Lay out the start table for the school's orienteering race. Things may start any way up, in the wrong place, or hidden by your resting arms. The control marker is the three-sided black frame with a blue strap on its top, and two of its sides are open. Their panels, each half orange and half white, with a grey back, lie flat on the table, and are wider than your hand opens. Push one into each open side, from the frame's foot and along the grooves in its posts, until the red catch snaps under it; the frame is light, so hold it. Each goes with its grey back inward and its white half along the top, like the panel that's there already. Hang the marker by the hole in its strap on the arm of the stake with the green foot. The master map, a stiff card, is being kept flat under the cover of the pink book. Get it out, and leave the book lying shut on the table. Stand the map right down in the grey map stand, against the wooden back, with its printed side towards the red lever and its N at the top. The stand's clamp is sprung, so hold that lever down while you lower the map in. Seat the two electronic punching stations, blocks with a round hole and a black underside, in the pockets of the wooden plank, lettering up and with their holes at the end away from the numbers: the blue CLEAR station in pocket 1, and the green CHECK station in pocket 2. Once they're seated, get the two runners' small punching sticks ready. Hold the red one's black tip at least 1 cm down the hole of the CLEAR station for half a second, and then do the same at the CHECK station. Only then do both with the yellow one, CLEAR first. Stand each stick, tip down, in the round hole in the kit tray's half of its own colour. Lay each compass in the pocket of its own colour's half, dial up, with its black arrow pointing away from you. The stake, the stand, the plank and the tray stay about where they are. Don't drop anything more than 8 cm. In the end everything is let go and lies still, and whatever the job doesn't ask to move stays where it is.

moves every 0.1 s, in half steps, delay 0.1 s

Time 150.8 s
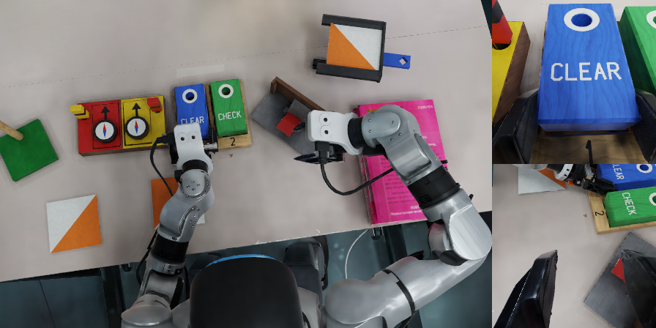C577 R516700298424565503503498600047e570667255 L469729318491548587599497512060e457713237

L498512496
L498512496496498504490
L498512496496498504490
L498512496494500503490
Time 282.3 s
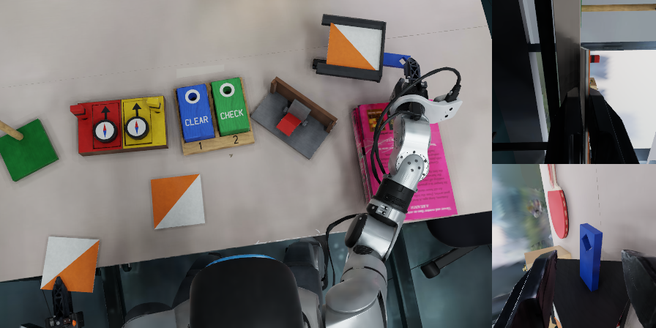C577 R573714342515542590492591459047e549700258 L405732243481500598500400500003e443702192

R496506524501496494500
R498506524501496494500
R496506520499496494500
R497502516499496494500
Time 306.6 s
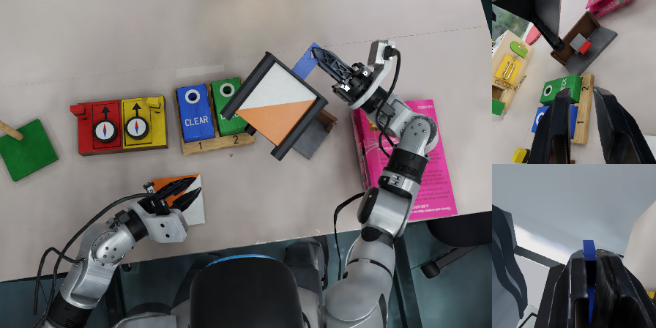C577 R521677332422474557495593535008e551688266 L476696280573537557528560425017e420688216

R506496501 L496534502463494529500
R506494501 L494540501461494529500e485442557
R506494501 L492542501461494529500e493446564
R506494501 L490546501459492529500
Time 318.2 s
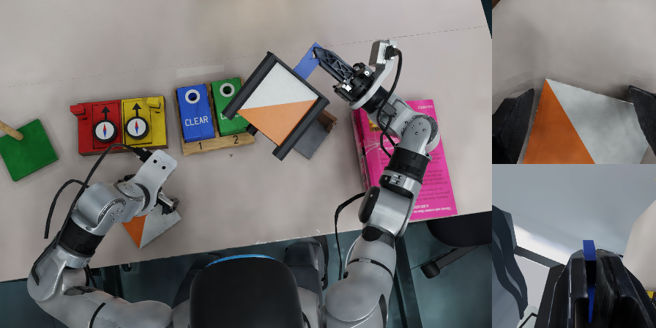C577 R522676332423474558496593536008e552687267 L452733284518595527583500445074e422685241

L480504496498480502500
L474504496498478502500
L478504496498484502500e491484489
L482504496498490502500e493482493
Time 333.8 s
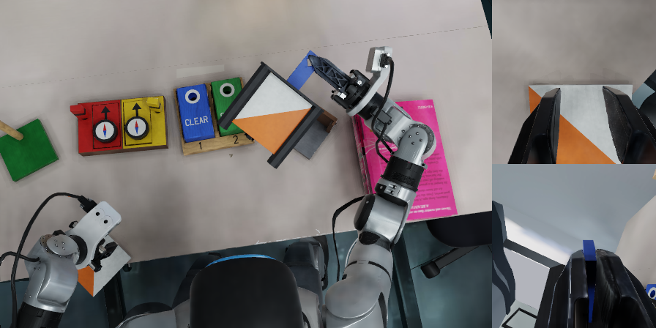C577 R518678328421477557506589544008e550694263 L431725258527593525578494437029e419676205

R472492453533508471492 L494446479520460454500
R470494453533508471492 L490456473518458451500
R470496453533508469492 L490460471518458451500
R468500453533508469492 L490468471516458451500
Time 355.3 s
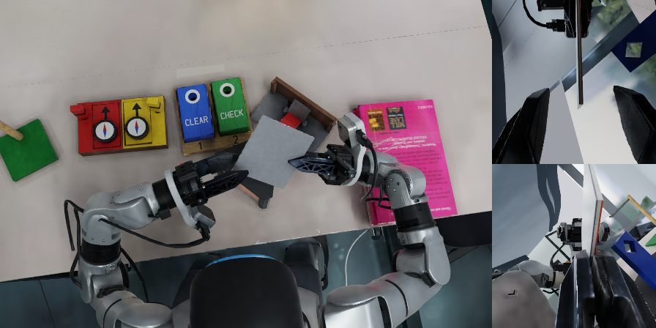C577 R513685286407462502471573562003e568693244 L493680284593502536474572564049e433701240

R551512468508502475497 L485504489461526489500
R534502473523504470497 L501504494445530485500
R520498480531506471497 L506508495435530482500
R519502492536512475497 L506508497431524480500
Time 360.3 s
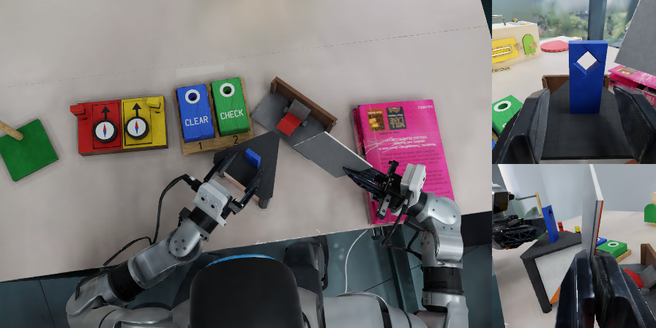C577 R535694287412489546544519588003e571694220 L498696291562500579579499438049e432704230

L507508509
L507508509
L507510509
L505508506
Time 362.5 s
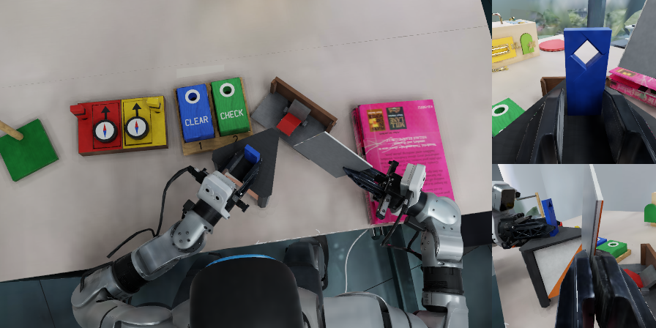C577 R535694287412489546544519588003e571694220 L499692294563501578578497437026e432703234

L465450533483518466490
L463454537483518460490
L459454539488518457490
L457456538492518455490
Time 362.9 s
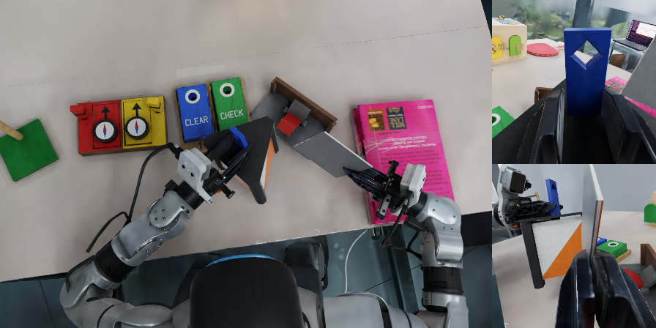C577 R535694287412489546544518588003e571694220 L494687299572497569567475430026e430700236

L453458536494518455490
L451460534496516455490
L453460528498516454490
L456460526500516452490
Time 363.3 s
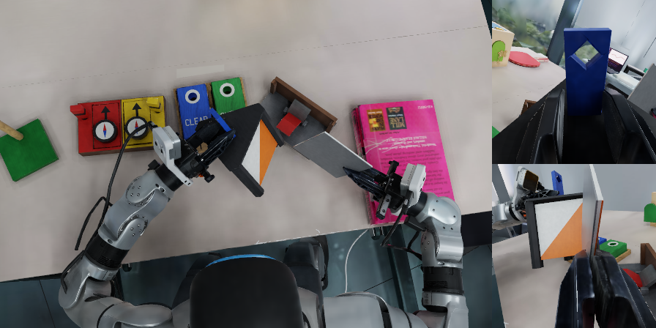C577 R535694287412489546544519588003e571694220 L488683304577482562550456425026e430700237

L458462522500516452490
L460464521500516454490
L464464517500516454490
L469466515500516454490
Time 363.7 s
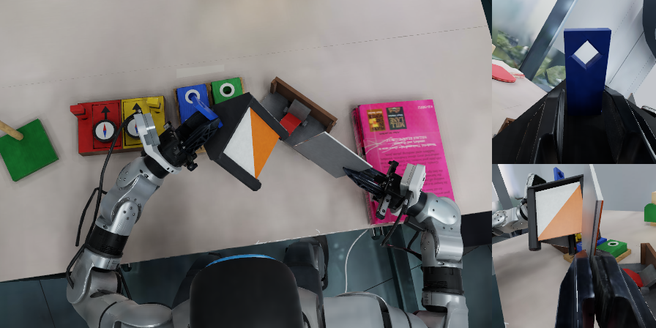C577 R535694287412489546544519588003e571694220 L483679307575463554528444422026e433701239

L475466514500518454490
L475468514500518456490
L479470514498516458490
L481472512497514460490e536512521
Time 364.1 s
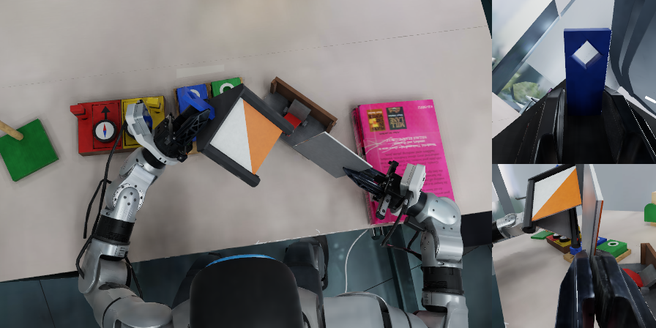C577 R535694287412489546544519588003e571694220 L481676309569445547505438422026e437702243

L485474511499512464490e538514519
L485474511501512468490
L487480509500510476490
L490482505500510476490
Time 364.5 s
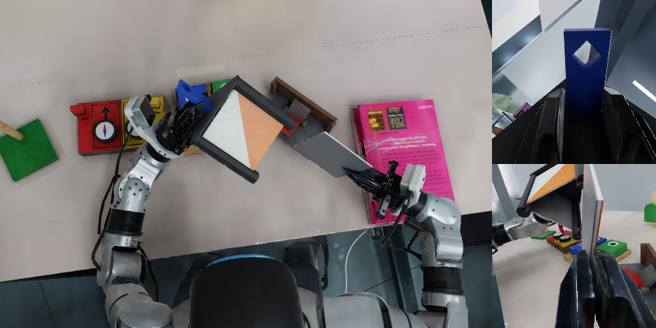C577 R535694287412489546544519588003e570695220 L480673311561435544488437423026e442704246

R488510501503502506497 L492482501502506482490
R476520502507502513497 L494482499503504490490e518504506
R478518500505502510497 L494484499505500494490e516506503
R480516502503502506497 L494488499
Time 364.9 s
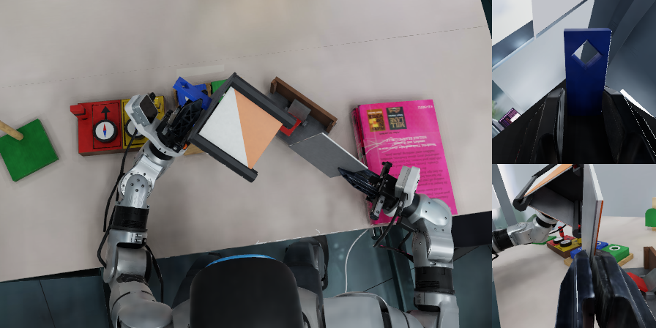C577 R532696287413482547544519588003e568698220 L479672311558430543481438424026e444705247

R480516502503502506497 L494492501
R478516502505502510497 L496492500
R484514501503502506497 L496492500
R486506503 L498490498
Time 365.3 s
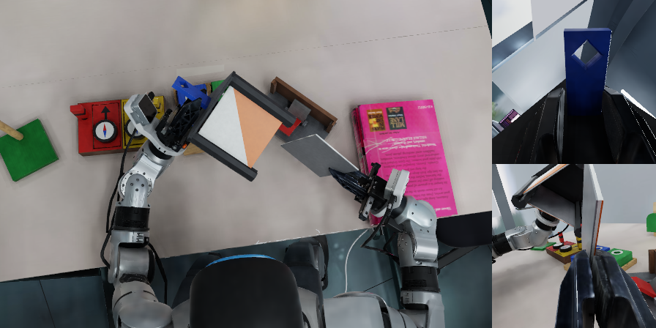C577 R529699288415477548544519588003e565702220 L479672312558431543483438424026e445705247

R484500505 L498492498
R481496506 L498490498
R480496504500498502497 L498490498
R482498504 L498490498
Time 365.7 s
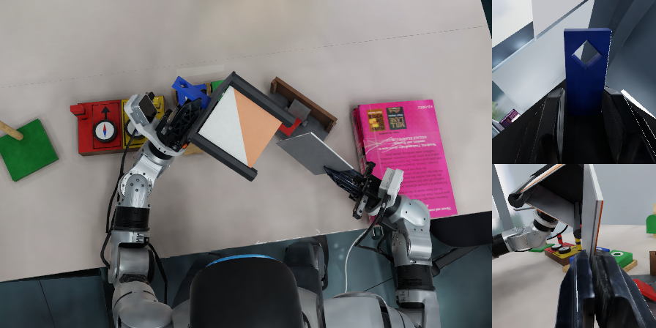C577 R527698289416476548545518588003e564702221 L479672312558431544483437424026e445705247

R488498503 L498490498e510502503
R492500501 L498490498e510502503
R494500499 L496490498
R494500499 L496490498
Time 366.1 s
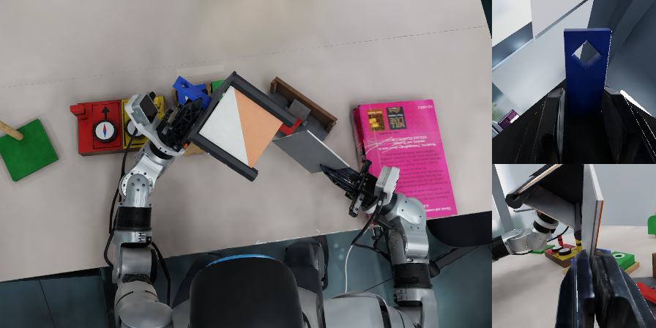C577 R526698289416476548545519588003e564703221 L479672312557431543482438424026e446706247

R496500498 L498490498
R496500498 L498490498
R496498498 L498490498
R496498498 L498490498
R496498498 L498490498
L498490498
L498490498
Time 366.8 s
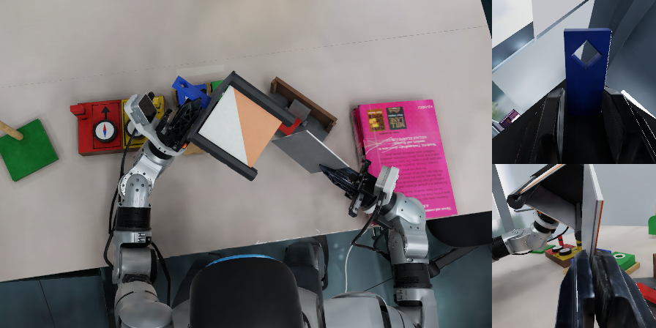C577 R526698289415476548544518588003e564703221 L479672312557431544483438424026e446706247

L498490498
L498492498
L498494498
L498494498
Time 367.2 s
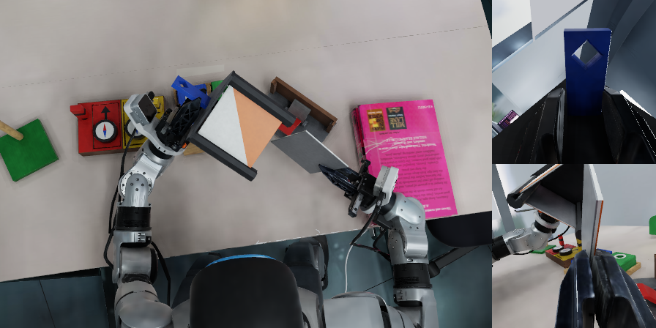C577 R526698289415476548544519588003e564703222 L479671312557430543482439423026e446706247

L498494498
L498494498
L500496498
L500496500
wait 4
R498502504
R495502506
R493502507500498500497
R495502510
R493502509
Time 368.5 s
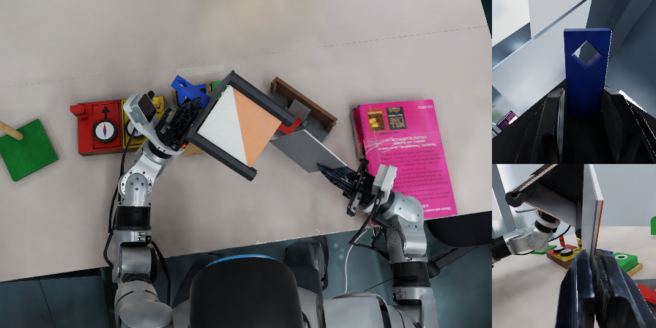C577 R525698290415476547543519588003e563703222 L479671312557430542481439423026e446706247

R493502509
R491500507
R489500507
R490500505
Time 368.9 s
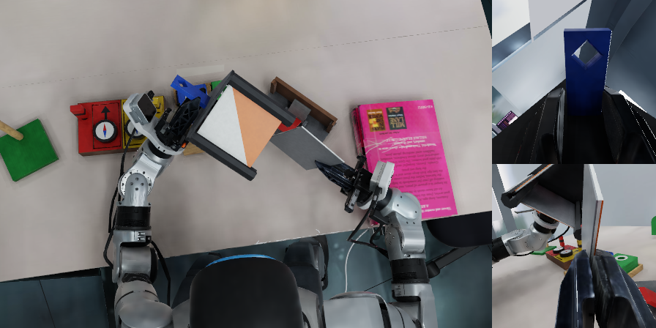C577 R524698291415476547543520588003e563703223 L479671312557430542481439423026e446706247

R488498505
R488500505
R487500507
R487500507
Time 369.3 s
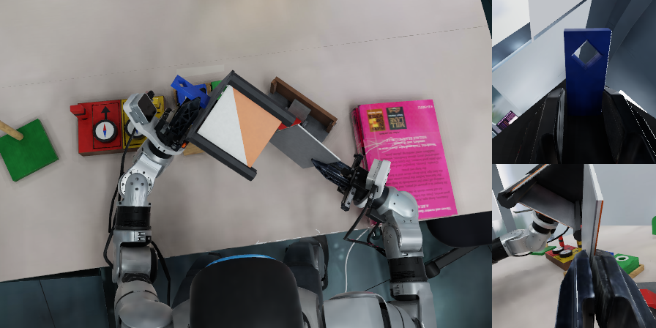C577 R522698292415476547543520588003e563704224 L479671312557430542482439423026e446706247

R488500505
R488500505
R488498505
R485496507500498498497
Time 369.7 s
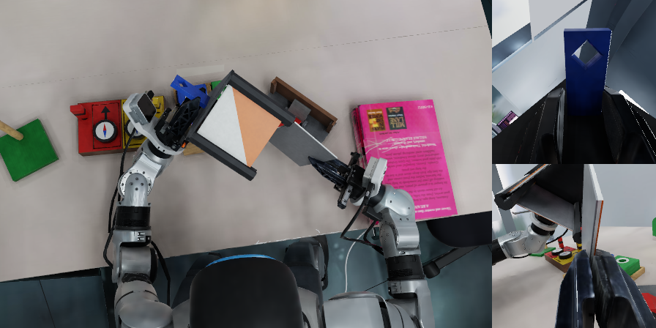C577 R521697293415476547544520588003e563704225 L478671312557430543482439423026e446705247

R485492507498498496497
R488494505 L502500498
R488492503499496494497 L504500496
R488488505499496492497 L504500496
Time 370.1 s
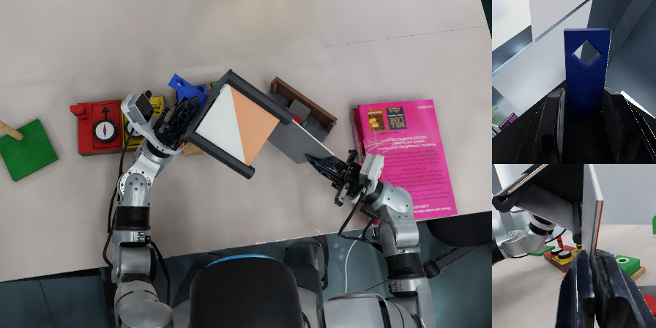C577 R520697294415478548544520588003e563703226 L478671312556429543483439423026e446705247

R486488505499496492497 L506500497
R486486505497496492497 L508502495
R487484507497496494497 L508502495
R489482507499496494497 L508502495
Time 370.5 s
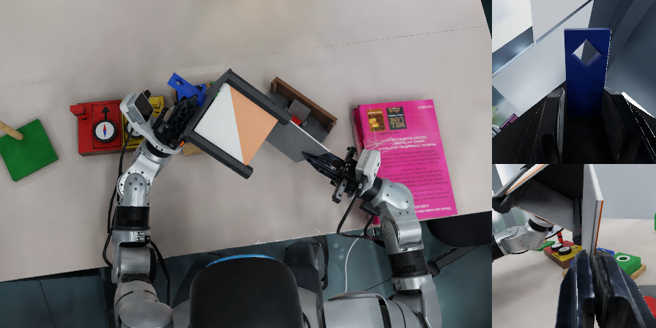C577 R518695295413484546543520588003e565702227 L478671312556430544483438423026e446705247

R491484509499498494497 L504500496
R493484509499500494497 L504500496
R493484509499500494497 L504500496
R491486509 L504500496
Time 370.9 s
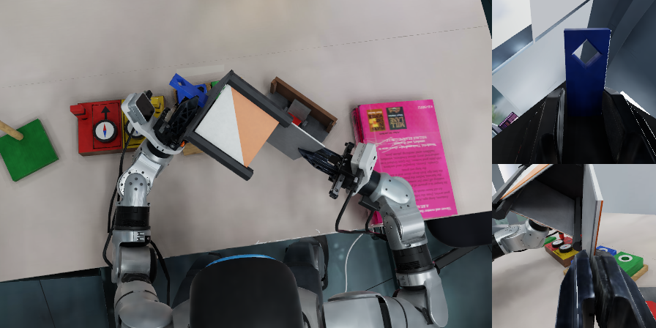C577 R516694296412489546543520588003e566700229 L478671312556430544483438423026e446705247

R489486509 L504500496
R489488509 L504500496
R487488509 L502500496
R487488511 L502500498
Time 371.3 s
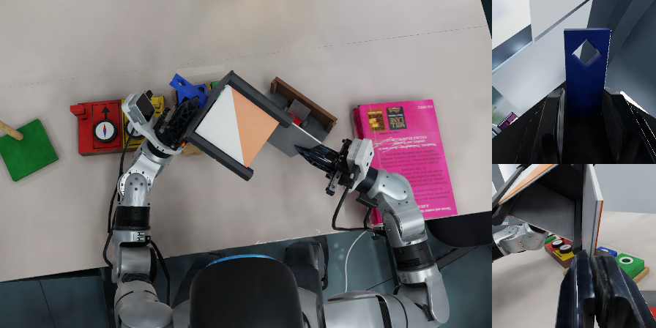C577 R514692297411490545543519588003e567700231 L478671312556430543482439423026e446705247

R487490509
R487490509 L504502496
R485490509 L506502497
R485490509 L506504497
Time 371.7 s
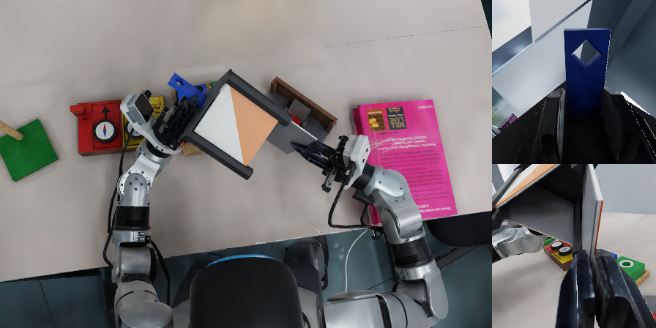C577 R513691298411490545543519588003e566700233 L477671312555429544483439422026e446705247

R485490509 L508504497
R483488509 L508504495
R483488509 L508504495498506502490
R500500500500500500497 L510504495498506502490
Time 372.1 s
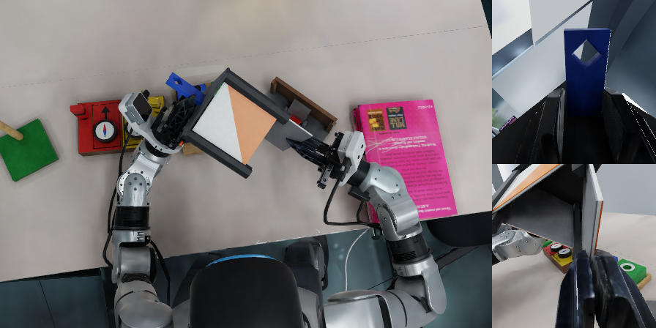C577 R511691299411490545543519588003e566700234 L477670312555429544483439422026e446705247

R500500500 L508504497
L506502497
R498496504 L506502495
R498496502 L506502495
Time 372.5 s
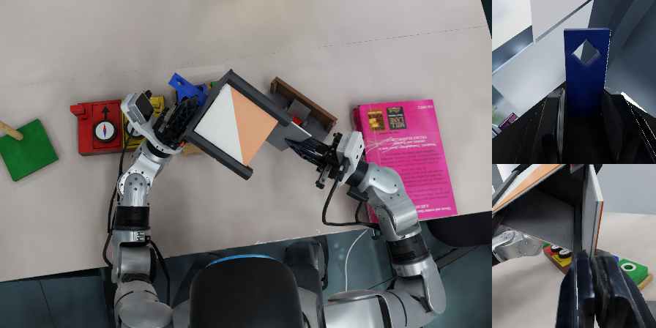C577 R511691299412490546543520588003e566700234 L478671312556430544483438423026e446705247

R496494504502500502497 L505502494
R492492505502500504497 L506500497
R487490509 L506502497
R485488511502500504497 L504502496
R489490509 L504500496
R489490509 L502500496
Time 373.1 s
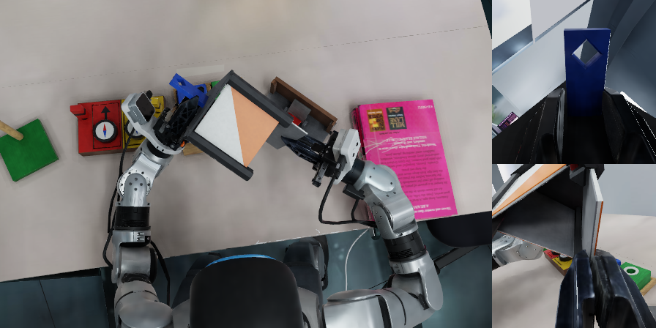C577 R509690300412489545543521588003e565701236 L478671312556430544482438423026e446705247

R487490509 L502502498
R489490509 L502502498
R487490509
R487488511
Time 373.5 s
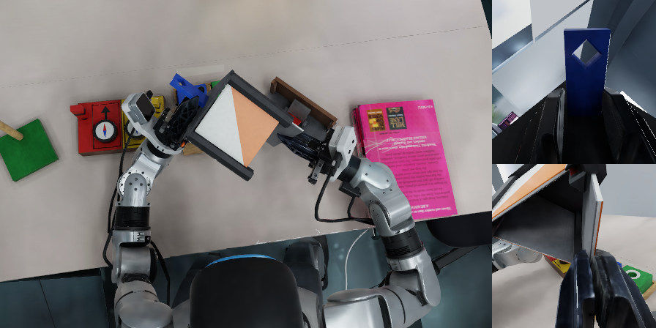C577 R507689301412489546543521588003e564701237 L478671312556430544482438423026e446705247

R487488509 L502500496
R487488509
R487488509
R487488509
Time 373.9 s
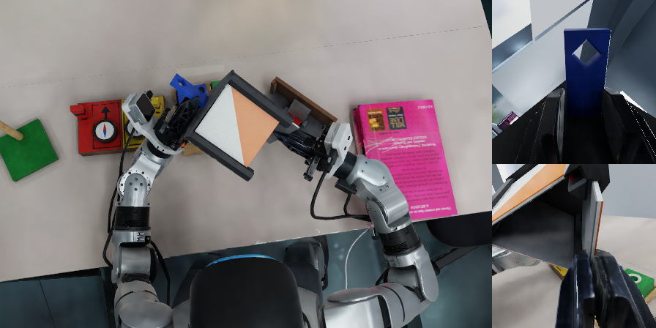C577 R505688302412489545543521588003e563701239 L478671312557430543482438423026e446706247

R487490509
R485488511
R487490509
R489490509
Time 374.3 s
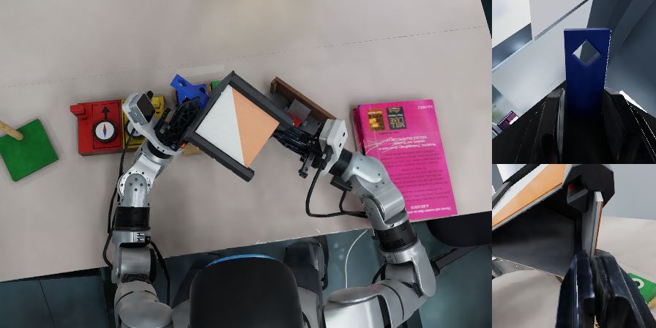C577 R503687303412489545542521588003e563701241 L478671312557430543482438423026e446706247

R487490511
R487490511
R487490511
R489490511
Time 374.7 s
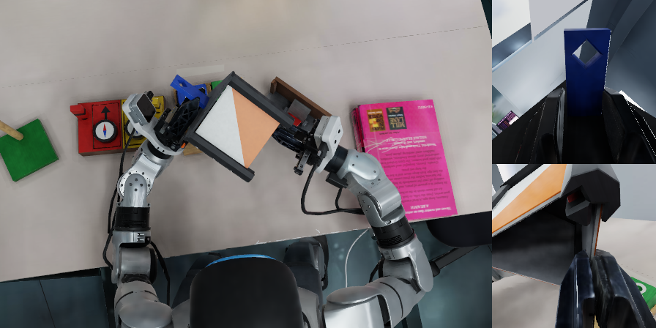C577 R501686304412489545542521588003e562701243 L478671311557430543482438423026e446706247

R489490511
R489490511
R487490513
R489490511
